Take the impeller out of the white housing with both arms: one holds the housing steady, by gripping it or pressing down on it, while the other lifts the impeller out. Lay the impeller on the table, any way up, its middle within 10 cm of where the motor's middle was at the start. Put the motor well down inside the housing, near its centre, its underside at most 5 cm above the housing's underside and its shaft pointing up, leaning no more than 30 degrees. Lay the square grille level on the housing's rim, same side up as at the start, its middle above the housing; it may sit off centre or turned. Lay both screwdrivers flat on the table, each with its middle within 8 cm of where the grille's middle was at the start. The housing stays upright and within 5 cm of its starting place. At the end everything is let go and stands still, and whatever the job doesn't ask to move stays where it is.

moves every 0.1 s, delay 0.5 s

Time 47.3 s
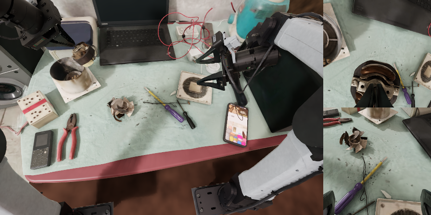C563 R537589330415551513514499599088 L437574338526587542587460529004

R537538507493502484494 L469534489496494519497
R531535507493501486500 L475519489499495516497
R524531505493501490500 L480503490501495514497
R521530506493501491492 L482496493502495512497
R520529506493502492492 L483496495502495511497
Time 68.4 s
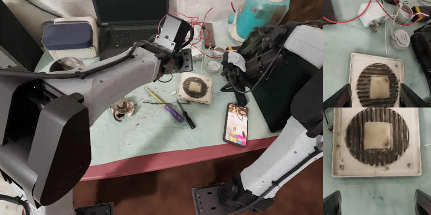C563 R566614339448584515523497597075 L526602347550564557585452479049

R498513494 L496537493495501504500
R498513494 L496535493496501503500
R498514494 L496535493496501503500
R498512494 L495533493496501503500
R498511494497500501500 L495531493495501504500
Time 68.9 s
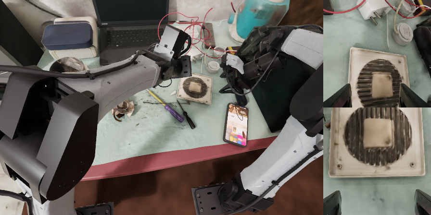C563 R566616339448584516523496597075 L526607347551564557585451478049

R498509495 L495528493495501504500
R498509495 L496526493496501503500
R498509495 L496526493496501503500
R498509495 L496526493496501503500
R498508495 L495526493496501503500
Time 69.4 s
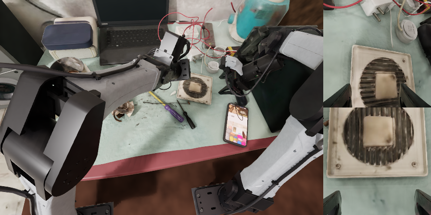C563 R566618338448584515523497597075 L527610347552564557585451478049

R498509495 L495526493496501503500
R498509495 L495526493496501504500
R498508495 L495526493496501504500
R498509495 L495525493496501503500
R498508495 L495525493496501503500
R498508495 L495525493496501504500
R498509495 L495525493496501504500
R498509495 L495525493496501503500
R498508495 L495525493496501503500
R498508495 L495526493496501504500
R498509495 L495525493496501504500
R498508495 L495525493496501504500
R498508495 L495525493496501504500
R498508495 L495525493496501503500
R498508495 L495525493496501504500
R498508495 L496522495496501503500
R498507496 L497518496497501502500
R499505497 L497517496498500502500
R499503498 L497516496498500502500
L496516496498500502500
L496516496497500502500
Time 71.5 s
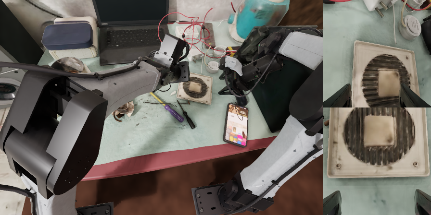C563 R566619338448584514523498597075 L526612346551565556585452479049

L497516496498500502500
L496515496498500502500
L496516496498500502500
L496515496498500502500
L497515496498500502500
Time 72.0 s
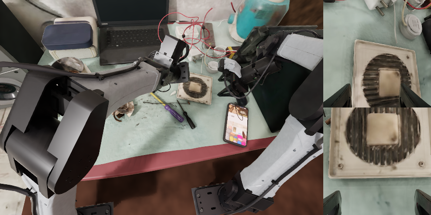C563 R566620337447584514523499597075 L526612346551566555585452478049

L497514497498500502500
L497514497498500502500
R502510503 L499527499498500502500
R504521506 L501539500498500502500
R503529504 L500549499497500503500
R502531500 L497553496495500504500
R501527498 L495549495496500503500
R501524499 L496544495498500502500
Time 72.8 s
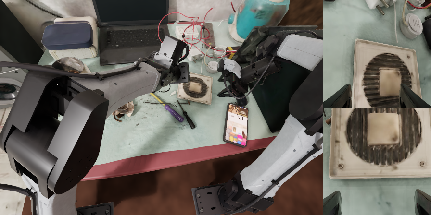C563 R566621338448584515523497597075 L527613347552564556584451478049

R501516498 L496533494498500502500
R501512497 L495526493497500503500
R495511499 L501520492497500503500
R489510500 L507519490497500503500
R488508500 L511518488497501502500
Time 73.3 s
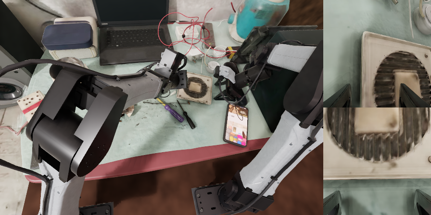C563 R567631339447583515524498597075 L527627348552565556585451478049

R486505499498498500500 L517517485497503501500
R483503498498497500500 L520516484497505500500
R481500498498496501500 L521515484497506499500
R481498497498496501500 L521514484496506498500
R481495498499496502500 L524514483496507497500
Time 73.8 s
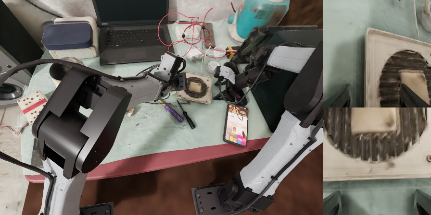C563 R567631340446582516526498597075 L528627348551565556585452478049

R482488504499496502500 L526506487496507497500
R483481508500496502500 L527499490496507498500
R483471510501496502500 L527489489497507498500
R483464512503497503500 L526479488498507497500
R484458511504497503500 L526467488499506495500
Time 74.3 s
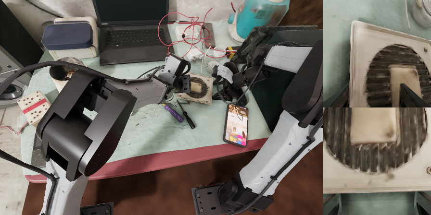C563 R564631340445582515525498597075 L531627346553564555584452476049

R485452512505498503500 L526455489501506494500
R486446513507498503500 L526443491503506493500
R487441514508498503500 L526433492504506493500
R477446514510498503500 L516437493505507492500
R470454514511498504500 L509446494506507492500
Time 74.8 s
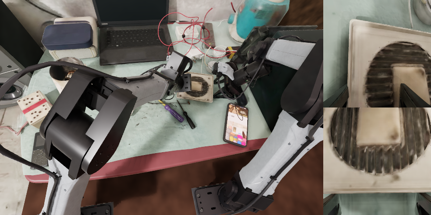C563 R563626339446583510523504597075 L532627345550570551586454478049

R465462511509498505500 L504456493505507492500
R463468509508498506500 L503462491504507493500
R465470507507498507500 L504467488503508493500
R467471505506498507500 L507470486502509493500
R469473503506499507500 L509473485502509493500
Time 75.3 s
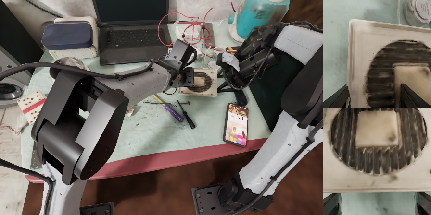C563 R562614340446584510523504597075 L530617346549570551587454480049

R470474503505499507500 L510474485502509494500
R470474502505499507500 L510474484502509494500
R470474502505498507500 L510474484502509494500
R472475502505498507500 L512475484501509493500
R475476502505498507500 L515477484501509493500
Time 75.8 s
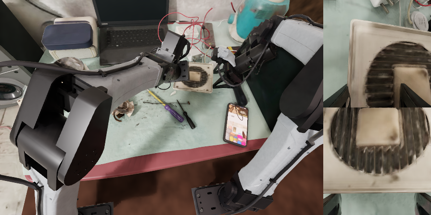C563 R557612341446584511522502597075 L525613347549569553587454480049

R477476502505498507500 L517478484501509493500
R478477502506498507500 L518478484501509494500
R478477502506498507500 L518478484502509494500
R478476502505498507500 L518478484502509493500
R478476502505498507500 L518478484502509493500
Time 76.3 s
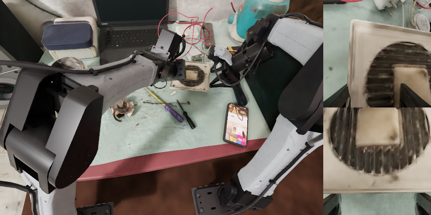C563 R554611341446583511523502597075 L522612348549569553587454480049

R478476502506498507500 L518478485502509493500
R479476502506498507500 L519477485501509493500
R479476502505498507500 L519477485502509493500
R479476502505498507500 L519477485502508493500
R479476502506498507500 L519477485502508493500
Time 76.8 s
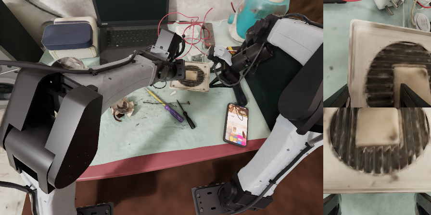C563 R554611341446583511523502597075 L522612347549570553587454480049

R479476503506498506500 L519477485502509493500
R479476502505498507500 L519477485502509493500
R479476502505498507500 L519477485502509493500
R479476502505498507500 L519477485502509493500
R479476503506498506500 L519477485502509493500
R479476503506498506500 L519479486501508493500
R479476502505498507500 L519483486500508494500
R479476502505498507500 L519484486500508494500
R479476502505498507500 L519484486500508494500
R479476503506498507500 L519484486500508494500
R479476503506498506500 L519484486500508494500
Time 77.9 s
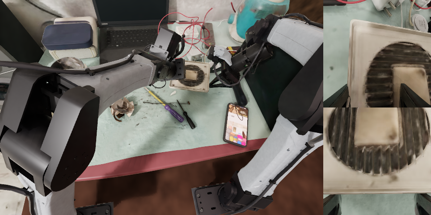C563 R554611341445583511523502597075 L522611347549569553586454479049

R479477502505498507500 L519484486500508494500
R479477502505498507500 L519484486500508494500
R479476502505498507500 L518485486500508494500
R479476502505498507500 L518486486500508494500
R478476503506498507500 L517489488500507495500
R478476503506498507500 L517492488499506495500
R478476502505498507500 L516494489499506496500
R478476502505498507500 L516494489499506496500
R464472502506498508500 L502489489499506496500
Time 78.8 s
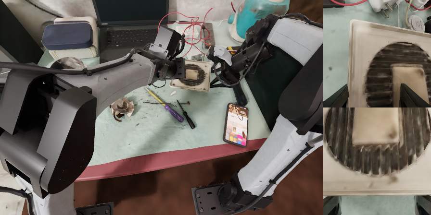C563 R554611341446583511523502597075 L522609347551568553586453478050

R450467502506498510500 L488485490499506496500
R438463501506498511500 L475482491499506496500
R443464500505498511500 L481484492499506496500
R443465498504499512500 L481486492499506496500
R442466497504499513500 L479489492499506497500
R435465496503498513500 L472488492498506497500
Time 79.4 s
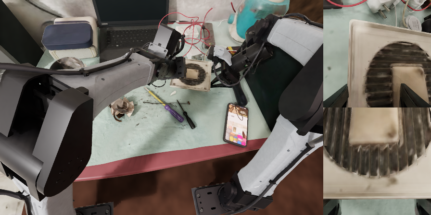C563 R552611341446583512522501597075 L520607346551568553585453477050

R444465495503498513500 L480490492499506497500
R444463494503499513500 L481490492499506496500
R442463493503499513500 L478491492499506497500
R435461493503498514500 L471491491498506497500
R445464492502498513500 L480493491498506496500
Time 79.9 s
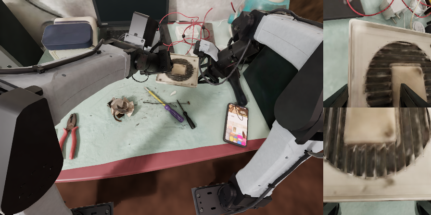C563 R535606343443581514522498598075 L503600347552567553585452478050

R446463491501498513500 L482493491498507496500
R445462491502498513500 L479494491497507496500
R437460492503497513500 L472491493497506497500
R447461491503498512500 L481489496500506496500
R450460491503498511500 L479482501503505496500
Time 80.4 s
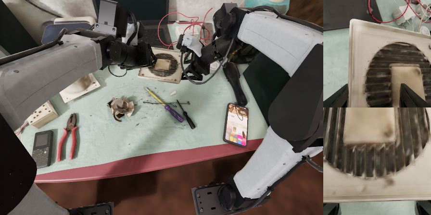C563 R522602343440578516523497597075 L490595347551567554585452478050

R447458492504498512500 L475479502504505497500
R441455492504498512500 L468477502503504497500
R451457492504498511500 L477479503504504498500
R451458494504498511500 L475481504505504498500
R449458496505498511500 L470484503504504499500
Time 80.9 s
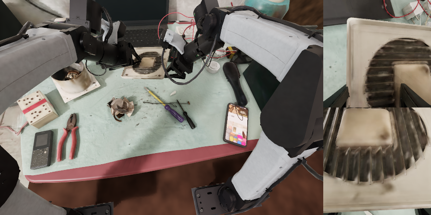C563 R508600342436575516523499597075 L478595345554569549584450479050

R442457496506498511500 L461486503503503499500
R452463496504498509500 L471490504503503499500
R453470496503499508500 L470497505502503500500
R450476497502499508500 L466503505
R442479497502499508500 L458507506
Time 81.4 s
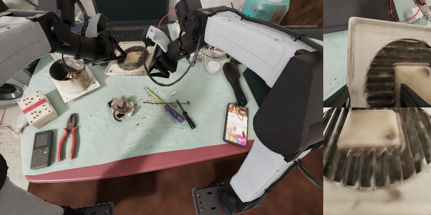C563 R492596341431571517523499597075 L465590344555567549583448479050

R454482496501499507500 L467513506
R456483495501499507500 L466516506
R454482496502500507500 L462516504498501500500
R447481496503499508500 L453515504
R456482495502500506500 L462516504
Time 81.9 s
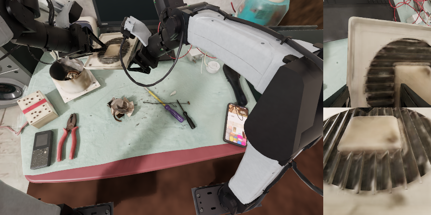C563 R474591340426565519522497597075 L449583344556565551582448476050

R458483495502500505500 L461516505
R456482497502501504500 L457516504
R449482497503500504500 L449517503499500500500
R459483496503500504500 L459518503
R460488496502501503500 L459523504
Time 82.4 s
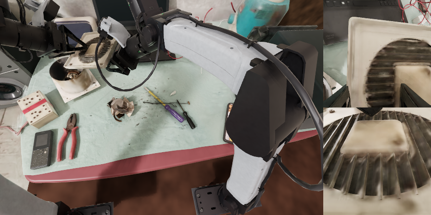C563 R461591339423561518522498598075 L437583344557564551581447476050

R459491500503502503500 L456526504
R457493500503502503500 L453528503498499501500
R465503498502501503500 L462539502497499501500
R475510498503501503500 L472547502497499501500
R485515500503501503500 L480553501496499501500
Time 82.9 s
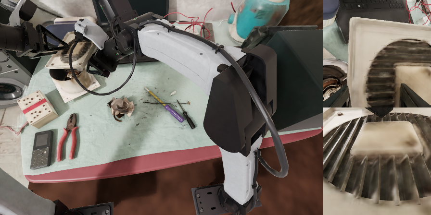C563 R447592337422560518521499598075 L425584344559563551580446475050

R491523498 L486563496493498500500
R497523496499501499500 L479557493492496502500
R502517497497502498500 L472542493492494503500
R506511499497502497500 L465528495494493506500
R510509502497503497500 L458525496495492507500
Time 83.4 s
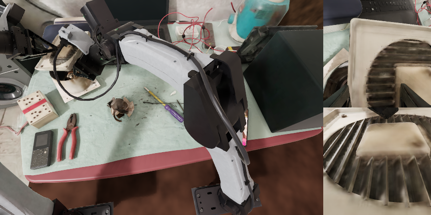C563 R437597339421558521523496597075 L415589346559561554580448471050

R516504500498503498500 L452523499495492506500
R522499497499502498500 L450520502495494505500
R536476495 L457503496495495504500
R546446494504502503500 L465489489495496504500
R533436497507501506495 L471492490496496505500
